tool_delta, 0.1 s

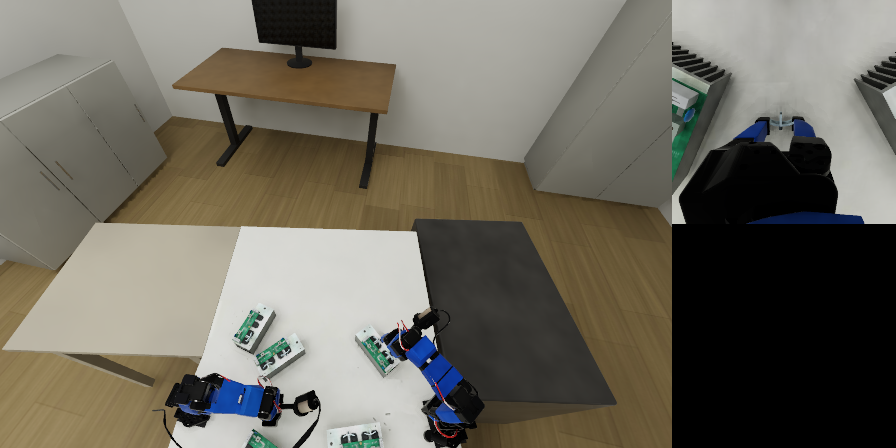R 150 769 220, -10 99 12, 58 16 -80, 31. L -144 860 91, -2 100 0, 0 0 100, 24. Camera 876, 1 77 64, 100 -1 0

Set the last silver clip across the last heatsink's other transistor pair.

R500500500500500500500 L502517467500500505488
